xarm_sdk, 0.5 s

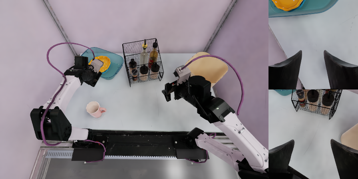R 231 -160 273, 79 43 -43, 48 -88 0, 85. L 356 306 169, 60 -5 -80, -45 -85 -29, 49. Camera -124 8 849, 51 3 -86, 1 -100 -3
right.set_servo_cartesian([231.0, -160.5, 272.8, 179.8, -64.5, 28.8])
right.set_gripper_position(843)
left.set_servo_cartesian([355.6, 306.2, 168.7, -160.1, -32.2, -38.8])
left.set_gripper_position(491)

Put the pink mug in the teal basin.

right.set_servo_cartesian([231.0, -160.5, 272.9, 179.8, -64.5, 28.8])
right.set_gripper_position(849)
left.set_servo_cartesian([276.3, 316.5, 166.0, -169.6, -37.0, -23.0])
left.set_gripper_position(499)
